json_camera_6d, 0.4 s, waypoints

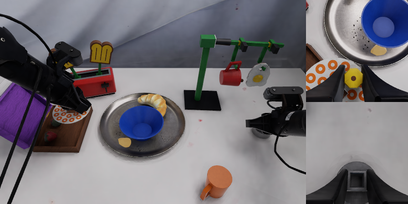R 325 62 595, 3 11 99, 100 1 -3, 22. L -173 1 504, 36 38 85, 72 46 -51, 19. Camera 497, -1 -73 -68
{"right": {"position": [0.325, 0.062, 0.595], "rotation": [0.011, -0.994, 0.113, 0.999, 0.008, -0.031], "gripper": 0.022}, "left": {"position": [-0.173, 0.001, 0.504], "rotation": [0.589, -0.801, 0.109, 0.725, 0.463, -0.510], "gripper": 0.019}}

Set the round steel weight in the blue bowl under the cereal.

{"right": {"position": [0.324, 0.039, 0.570], "rotation": [0.000, -0.992, 0.130, 0.999, -0.004, -0.036], "gripper": 0.000}, "left": {"position": [-0.173, 0.001, 0.504], "rotation": [0.588, -0.801, 0.109, 0.725, 0.463, -0.510], "gripper": 0.000}}
